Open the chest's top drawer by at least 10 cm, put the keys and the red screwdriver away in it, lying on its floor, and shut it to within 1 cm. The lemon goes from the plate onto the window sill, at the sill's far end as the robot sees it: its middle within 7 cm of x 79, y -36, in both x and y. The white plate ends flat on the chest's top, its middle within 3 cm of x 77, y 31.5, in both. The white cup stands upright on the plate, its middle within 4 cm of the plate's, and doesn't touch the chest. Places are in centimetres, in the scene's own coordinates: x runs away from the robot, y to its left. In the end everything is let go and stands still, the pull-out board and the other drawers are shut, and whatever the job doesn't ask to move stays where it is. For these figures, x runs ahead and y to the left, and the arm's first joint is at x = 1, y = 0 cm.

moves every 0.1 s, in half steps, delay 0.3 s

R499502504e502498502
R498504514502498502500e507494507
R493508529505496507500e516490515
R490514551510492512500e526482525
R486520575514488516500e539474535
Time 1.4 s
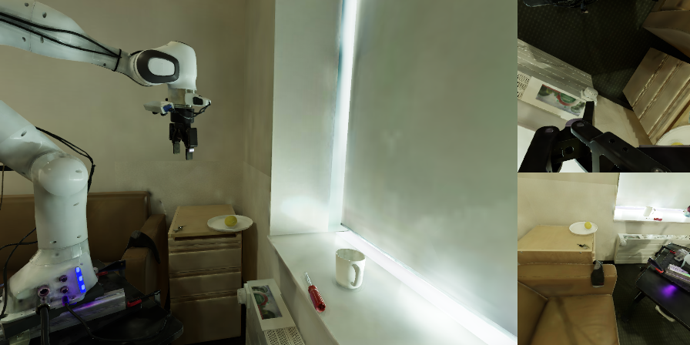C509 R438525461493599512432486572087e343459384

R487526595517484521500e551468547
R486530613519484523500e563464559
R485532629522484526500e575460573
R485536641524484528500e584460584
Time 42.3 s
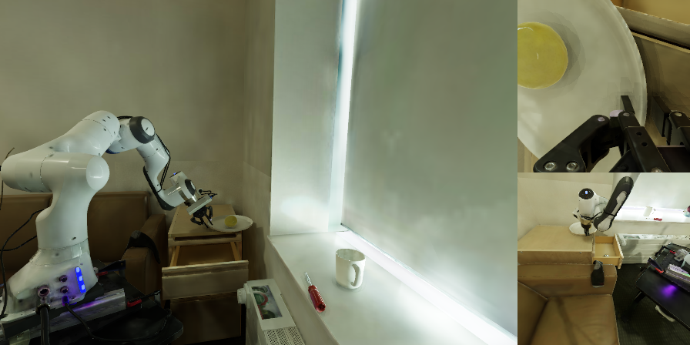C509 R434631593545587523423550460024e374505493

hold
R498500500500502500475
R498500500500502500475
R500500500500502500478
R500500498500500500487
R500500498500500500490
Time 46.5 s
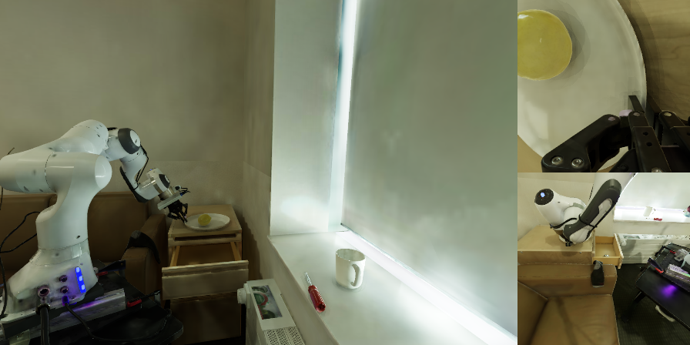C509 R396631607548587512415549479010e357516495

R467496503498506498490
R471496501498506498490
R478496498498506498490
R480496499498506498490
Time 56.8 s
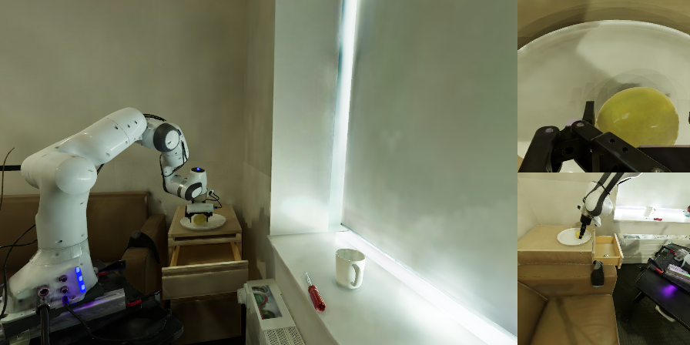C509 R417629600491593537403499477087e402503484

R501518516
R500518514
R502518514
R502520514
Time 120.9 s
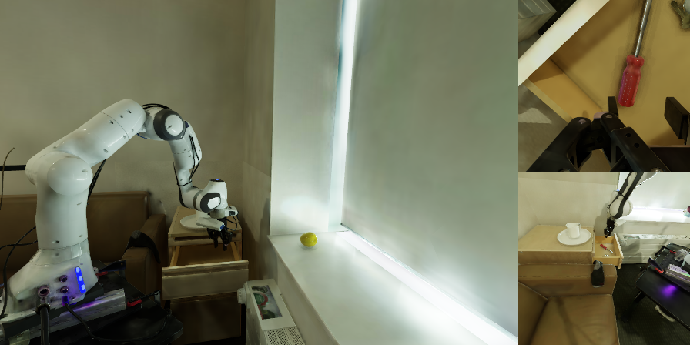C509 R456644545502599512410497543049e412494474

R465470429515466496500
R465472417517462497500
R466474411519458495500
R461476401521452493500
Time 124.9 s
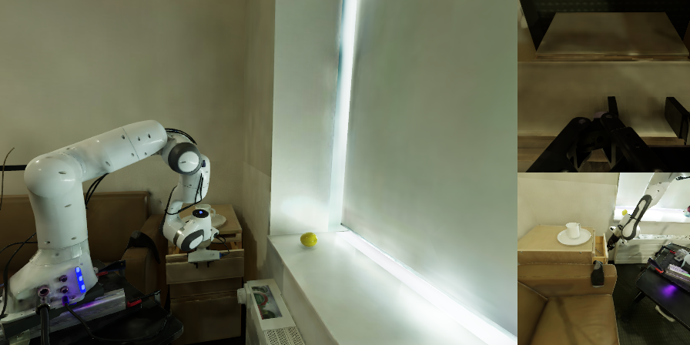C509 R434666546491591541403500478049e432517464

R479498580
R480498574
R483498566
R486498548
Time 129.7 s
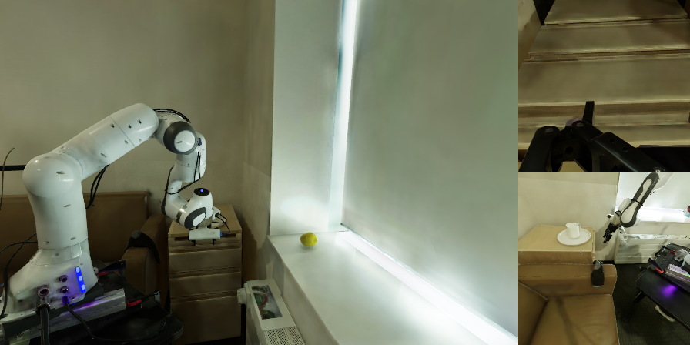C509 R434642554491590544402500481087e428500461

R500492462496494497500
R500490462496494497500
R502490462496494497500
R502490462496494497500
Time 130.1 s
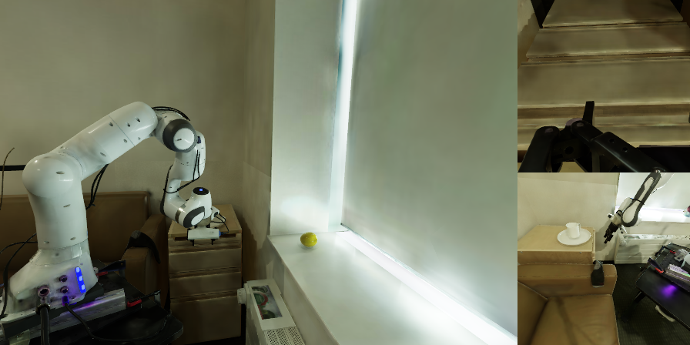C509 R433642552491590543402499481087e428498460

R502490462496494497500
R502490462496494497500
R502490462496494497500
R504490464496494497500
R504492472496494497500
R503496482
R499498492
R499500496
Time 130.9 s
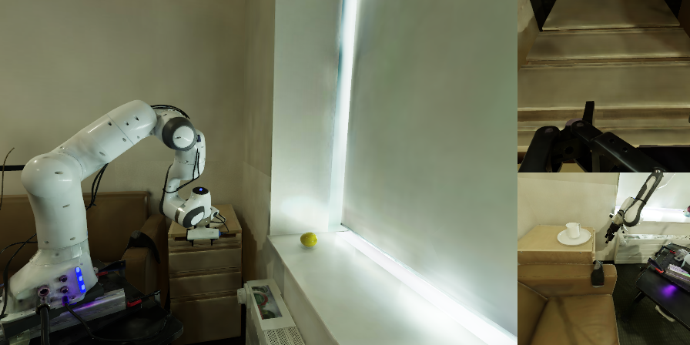C509 R433641549491590542402499479087e428497459

hold
hold
hold
hold
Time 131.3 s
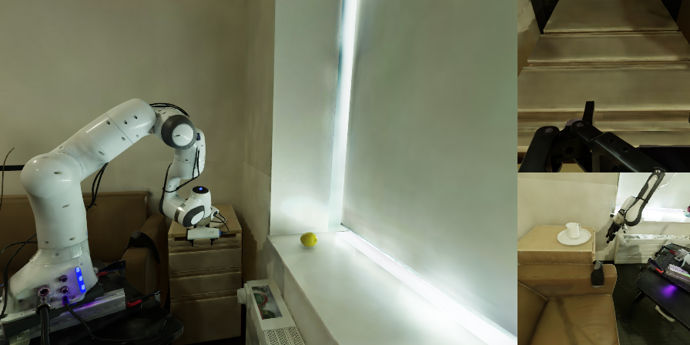C509 R433640548491591541402500479087e428496458

hold
hold
hold
hold
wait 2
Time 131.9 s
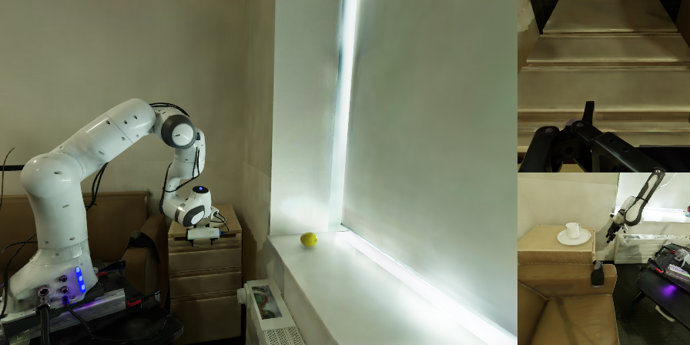C509 R433641548490591541403500478087e428495458

hold
hold
hold
hold
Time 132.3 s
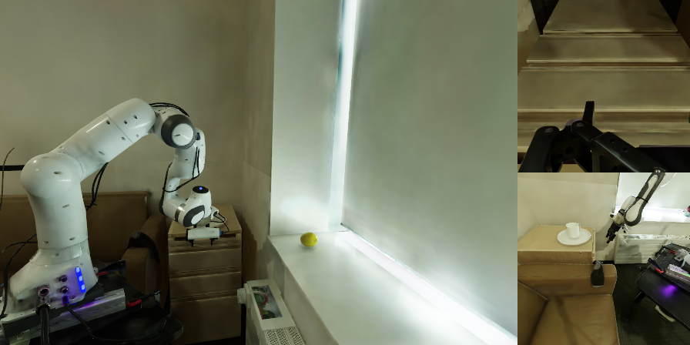C509 R433641547490591541403500477087e428495458

done
